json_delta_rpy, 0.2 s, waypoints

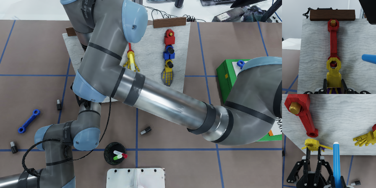R 478 110 271, -13 -2 -99, 12 -99 0, 14. L 511 179 181, 92 12 -39, 13 -99 0, 30. Camera 199 -14 797, 34 -2 -94, -1 -100 2

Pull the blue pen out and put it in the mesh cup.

{"right": {"position": {"x": 0.1, "y": 0.0, "z": -0.1}, "grip": 0.00}, "left": {"position": {"x": -46.5, "y": 22.9, "z": -22.0}, "rotation": {"roll": -2.5, "pitch": 11.0, "yaw": -2.3}, "grip": 0.15}}
